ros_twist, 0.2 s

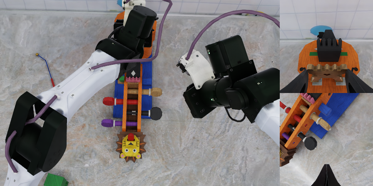R 330 -116 204, 36 39 -85, 63 -78 -9, 0. L 586 15 158, 87 -1 -49, -1 -100 0, 45. Camera 1 8 841, 47 -2 -88, 1 -100 2

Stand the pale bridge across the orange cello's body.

right_twist: {linear: {x: 0.000, y: 0.000, z: 0.000}, angular: {x: 0.00, y: 0.00, z: 0.00}}
right_gripper: {position: 0.000}
left_twist: {linear: {x: 0.005, y: 0.013, z: 0.000}, angular: {x: 0.00, y: 0.00, z: 0.00}}
left_gripper: {position: 0.000}
